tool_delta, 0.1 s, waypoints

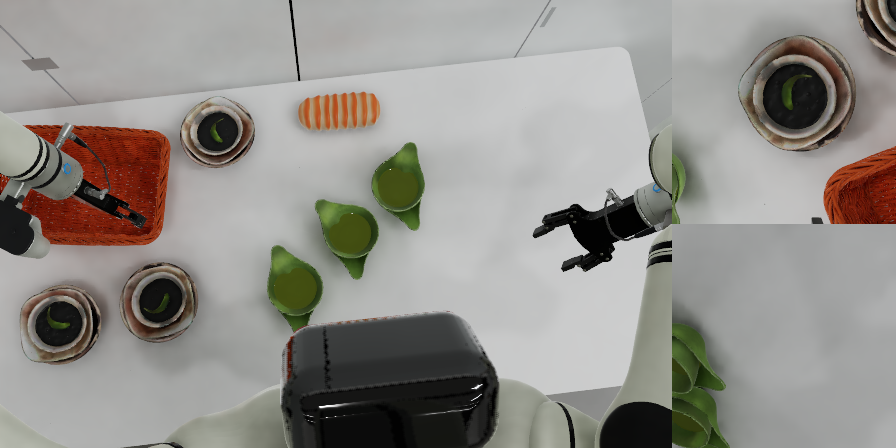R 317 855 154, -58 79 -22, 67 30 -68, 59. L -314 855 205, 19 98 -8, -89 21 40, 59. Camera 1032, 0 98 21, 100 0 0

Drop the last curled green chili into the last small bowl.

done
